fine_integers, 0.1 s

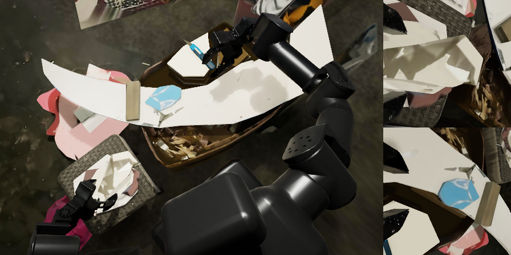R 457 -357 124, 15 59 -80, 97 -25 -1, 29. L 362 240 74, 16 -48 -86, -96 -30 -1, 56. Camera 151 -6 1142, 16 -14 -98, -65 -76 0
45728,-35689,12431,-20971,-16211,-7027,2909,36228,23956,7365,22250,-16434,6133,5645

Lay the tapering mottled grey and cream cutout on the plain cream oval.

45745,-35693,12435,-20961,-16224,-7020,2976,35361,29010,6743,22936,-15748,6163,3508
